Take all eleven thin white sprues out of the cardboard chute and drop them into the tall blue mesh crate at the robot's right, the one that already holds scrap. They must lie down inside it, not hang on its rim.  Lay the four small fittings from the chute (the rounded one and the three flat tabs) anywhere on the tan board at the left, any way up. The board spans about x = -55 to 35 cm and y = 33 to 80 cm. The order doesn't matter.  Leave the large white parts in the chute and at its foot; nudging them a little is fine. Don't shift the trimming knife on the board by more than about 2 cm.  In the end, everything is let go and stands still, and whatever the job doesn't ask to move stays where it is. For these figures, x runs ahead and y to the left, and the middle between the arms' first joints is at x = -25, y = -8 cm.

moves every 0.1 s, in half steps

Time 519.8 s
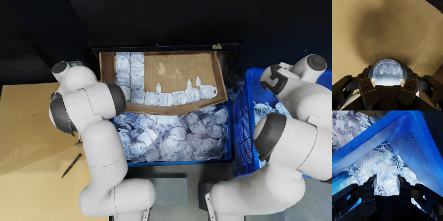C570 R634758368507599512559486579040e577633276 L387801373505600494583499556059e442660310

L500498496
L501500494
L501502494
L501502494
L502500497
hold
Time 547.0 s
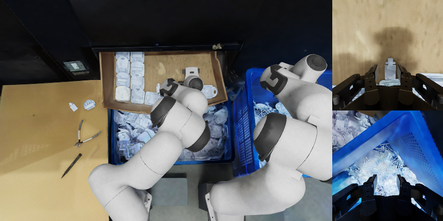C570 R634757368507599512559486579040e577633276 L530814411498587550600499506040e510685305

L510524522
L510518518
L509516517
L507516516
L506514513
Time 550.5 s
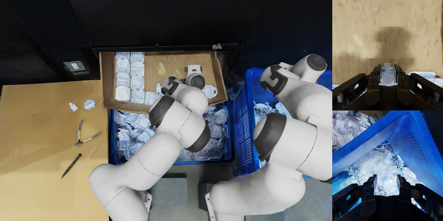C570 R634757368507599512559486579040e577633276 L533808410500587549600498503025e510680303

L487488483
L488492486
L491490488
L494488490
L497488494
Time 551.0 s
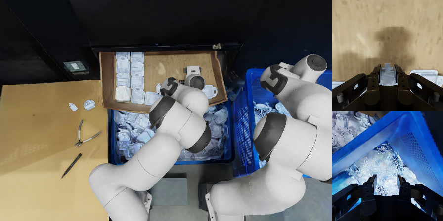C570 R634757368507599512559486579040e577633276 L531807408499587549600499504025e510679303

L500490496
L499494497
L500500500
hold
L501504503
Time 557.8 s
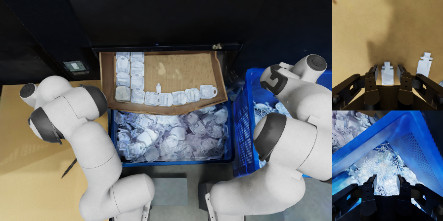C570 R634757368507599512559486579040e577633276 L353801350499600500565501576039e428661306

L504502498
hold
hold
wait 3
L500474500501502503500
L502448501504502505500
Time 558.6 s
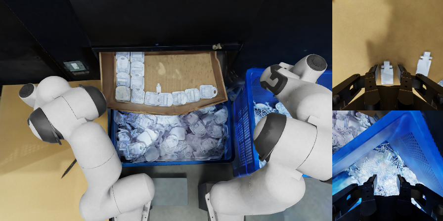C570 R634757368507599512559486579040e577633276 L353801350500600500565500576039e429660305

L517408503506504506500
L536374503509506508500
L579364500510514506500
L622368498510518503500
L662394498509524501500
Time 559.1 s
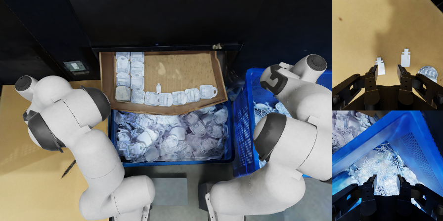C570 R634757368507599512559486579040e577633276 L359783355497600506572498570039e435650298

L685420498507526500500
L694442498506526501500
L694454498508524502500
L690462501508524502500
L687464502508524502500
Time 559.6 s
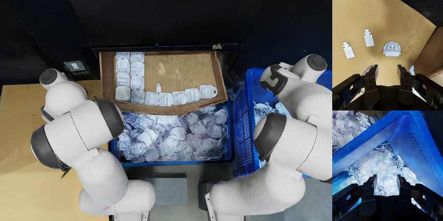C570 R634757368507599512559486579040e577633276 L388774360499600510583496556039e446638285

L685470505509524501500
L686474508511524502500
L685486514514524504500
L683496517515526506500
L681510521515526509500
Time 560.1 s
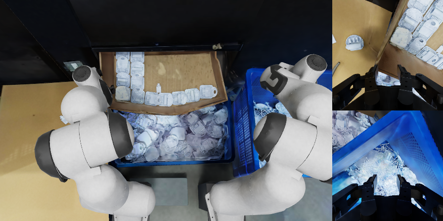C570 R634757368507599512559486579040e577633276 L424771367500599516592494538039e454634277

L677522523517526510500
L672530527517526510500
L666538531516528512500
L657554537515528514500
L652564546517530515500
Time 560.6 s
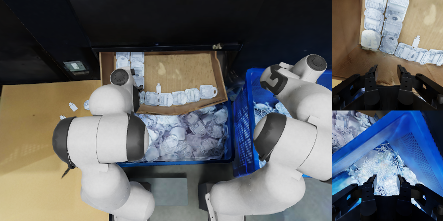C570 R634757368507599512559486579040e577633276 L456775375498597526598497518039e463636282

L638584558519524511500
L627600573521518508500
L603620584523510504500
L585634592522502502500
L562636592522498499500
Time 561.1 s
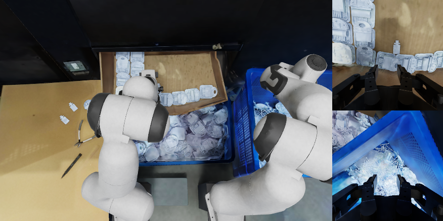C570 R634757368507599512559486579040e577633276 L477792387498593538600500506039e475650299

L547632590521496496500
L534612580519496495500
L526594574519494495500
L521566559516494496500
L519544546515494495500
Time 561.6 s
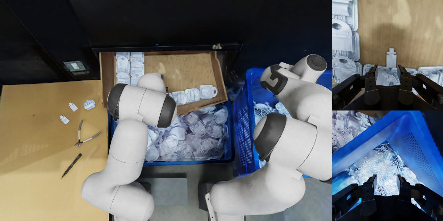C570 R634757368507599512559486579040e577633276 L482813398499589545600499505039e480670315

L517520531510494494500
L512504519509496496500
L507492511508496495500
L505488508506496497500
L504488505506496497500
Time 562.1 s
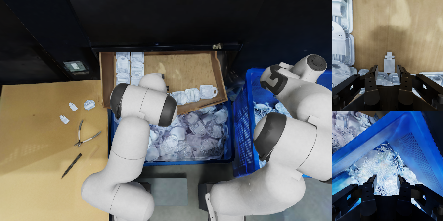C570 R634757368507599512559486579040e577633276 L484815401499588547600498505039e480674318

L505490503506496497500
L506492501504496498500
L504496498
L503498495
L500498496
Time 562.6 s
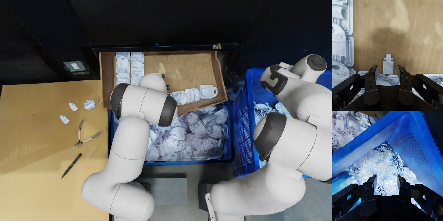C570 R634757368507599512559486579040e577633276 L484814402500587549600497507039e481674318

L500498496
L500498496
L500498496
L500500496
L500498496
L500498496
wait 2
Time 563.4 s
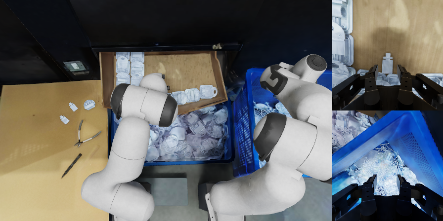C570 R634757368507599512559486579040e577633276 L485815401499587549600497507039e481674317

hold
L497496501
L497496501
hold
hold
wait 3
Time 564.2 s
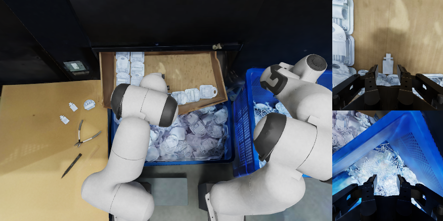C570 R634757368507599512559486579040e577633276 L484814402499587549600497507039e481674317

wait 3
L499504509500502500500
L500506519499504502500
L500516528
L500522535501506503500
L501528538501508503500
L501534538501508503500
L500540535501508503500
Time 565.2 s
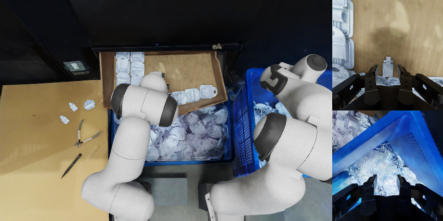C570 R634757368507599512559486579040e577633276 L484814404499587549600497507039e481675318

L500542532498508503500
L499538530498508503500
L499536530499506502500
L500532528501506503500
L499530525501506503500
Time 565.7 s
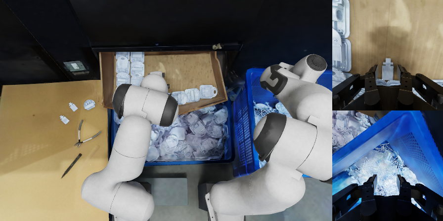C570 R634757368507599512559486579040e577633276 L484817406499587549600497507039e481678319

L499530525501506503500
L498526522501506503500
L498524522501506503500
L499522521501506503500
L499522521499506502500
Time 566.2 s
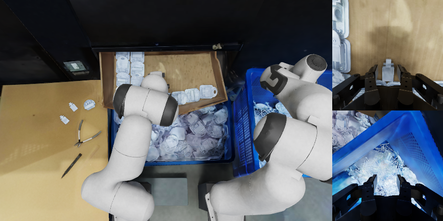C570 R634757368507599512559486579040e577633276 L484818406499587549600498507039e482679319

L500522519499506502500
L500522519499506502500
L499520518502506501500
L498516515
L498510508
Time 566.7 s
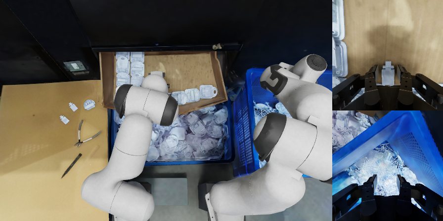C570 R634757368507599512559486579040e577633276 L484821408499587549600499505039e482682321

L500502504
L502494501
L503494499
L503492499
L504490498
L504490498501500498494
L503492499501500498494
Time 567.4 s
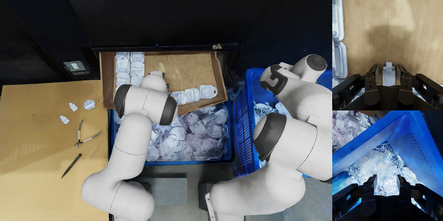C570 R634757368507599512559486579040e577633276 L484821409499587549600499504036e481683321

L503492499501500498490
L498492496500500500495
L498492496500500500467
L498492496500500500471
L498492496500500500473
